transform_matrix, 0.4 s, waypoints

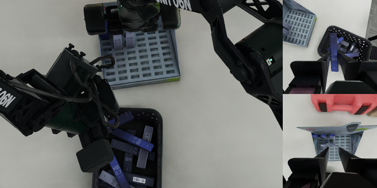R 453 -8 129, 31 4 -95, 10 -99 -1, 27. L 235 48 111, 12 -47 -87, -94 -34 6, 18. Camera -13 -13 838, 40 -2 -92, -2 -100 1
right matrix: 0.945 0.101 0.310 0.453 0.093 -0.995 0.041 -0.008 0.312 -0.010 -0.950 0.129; gripper: 0.027
left matrix: 0.327 -0.938 0.118 0.235 -0.813 -0.343 -0.471 0.048 0.482 0.058 -0.874 0.111; gripper: 0.018

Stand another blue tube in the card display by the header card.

right matrix: 0.875 -0.201 0.440 0.415 -0.241 -0.970 0.035 -0.042 0.420 -0.137 -0.897 0.162; gripper: 0.033
left matrix: 0.681 -0.701 0.212 0.279 -0.509 -0.660 -0.553 0.061 0.527 0.268 -0.806 0.116; gripper: 0.000
